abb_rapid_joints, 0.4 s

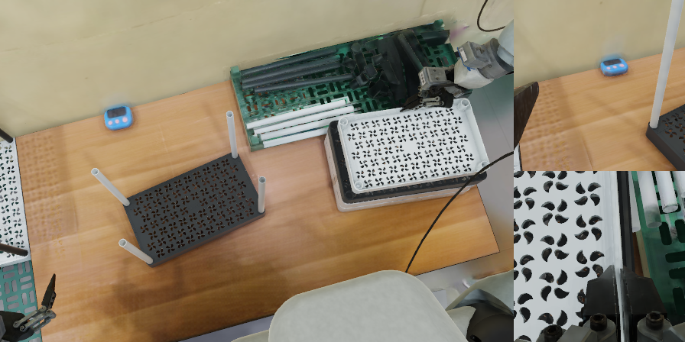R joints -134 -26 72 69 54 13 -67, 482 -369 148, 5 57 -82, 100 -9 0, 4. L joints 103 -69 -100 -116 -35 25 69, 299 458 291, 90 -36 -25, -37 -93 1, 101. Camera 91 83 1208, 30 -8 -95, -25 -97 0
T_ROB_R: MoveAbsJ [-133.8,-25.8,71.7,69.4,54.3,13.2,-67.4], vmax, fine, tool0;
T_ROB_R: g_MoveTo 3.9;
T_ROB_L: MoveAbsJ [103.4,-68.7,-100.0,-115.6,-34.6,25.1,69.4], vmax, fine, tool0;
T_ROB_L: g_MoveTo 101.4;

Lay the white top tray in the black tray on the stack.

T_ROB_R: MoveAbsJ [-136.5,-26.5,71.4,68.7,54.7,14.5,-65.0], vmax, fine, tool0;
T_ROB_R: g_MoveTo 0.0;
